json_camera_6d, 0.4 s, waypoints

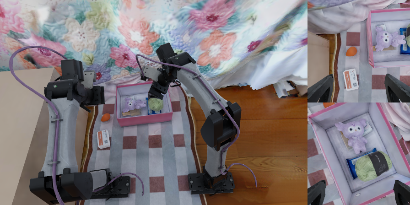R 1 -64 794, -44 32 84, 30 -83 47, 82. L -243 -20 712, 1 5 100, 100 -8 0, 63. Camera 890, -2 -51 -86
{"right": {"position": [0.001, -0.064, 0.794], "rotation": [-0.849, -0.455, -0.269, 0.298, -0.832, 0.468], "gripper": 0.082}, "left": {"position": [-0.243, -0.020, 0.712], "rotation": [-0.082, -0.995, 0.050, 0.997, -0.082, -0.003], "gripper": 0.063}}

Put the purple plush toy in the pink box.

{"right": {"position": [0.015, -0.062, 0.770], "rotation": [-0.858, -0.447, -0.253, 0.287, -0.826, 0.485], "gripper": 0.083}, "left": {"position": [-0.243, -0.020, 0.712], "rotation": [-0.083, -0.995, 0.051, 0.997, -0.083, -0.003], "gripper": 0.063}}
